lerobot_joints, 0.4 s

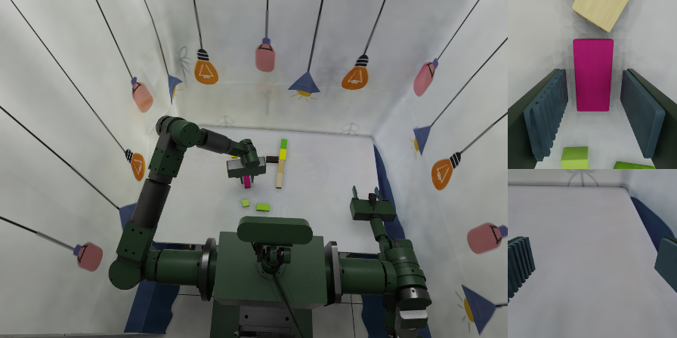R joints 75 -73 -74 -135 22 54 2, 397 -407 57, 93 -1 -37, -1 -100 0, 86. L joints 151 -108 50 87 42 42 -79, 434 94 33, 1 0 -100, 18 -98 0, 39. Camera -145 34 1211, 47 2 -88, 5 -100 0
{"right_j1.pos": 74.8, "right_j2.pos": -73.0, "right_j3.pos": -74.1, "right_j4.pos": -134.9, "right_j5.pos": 21.8, "right_j6.pos": 53.8, "right_j7.pos": 1.7, "right_grip.pos": 100, "left_j1.pos": 150.9, "left_j2.pos": -107.7, "left_j3.pos": 50.4, "left_j4.pos": 87.4, "left_j5.pos": 42.1, "left_j6.pos": 41.9, "left_j7.pos": -79.3, "left_grip.pos": 45}

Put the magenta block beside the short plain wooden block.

{"right_j1.pos": 74.8, "right_j2.pos": -73.0, "right_j3.pos": -74.1, "right_j4.pos": -134.9, "right_j5.pos": 21.8, "right_j6.pos": 53.8, "right_j7.pos": 1.7, "right_grip.pos": 100, "left_j1.pos": 146.6, "left_j2.pos": -102.1, "left_j3.pos": 46.1, "left_j4.pos": 83.2, "left_j5.pos": 39.2, "left_j6.pos": 52.5, "left_j7.pos": -72.5, "left_grip.pos": 92}
